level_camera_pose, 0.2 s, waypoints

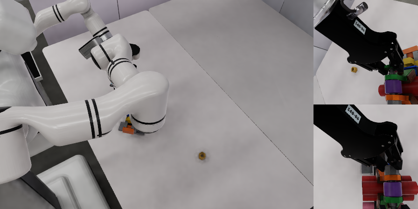R -95 772 560, 7 96 27, 97 0 -24, 27. L -81 772 632, 54 66 -52, -69 70 18, 22. Camera 935, 0 82 57, 100 0 0
R476693390507596527597500476027 L480693408554566448431570518022

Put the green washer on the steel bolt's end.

R476693390507596527597500476015 L480693408554566448431570518009
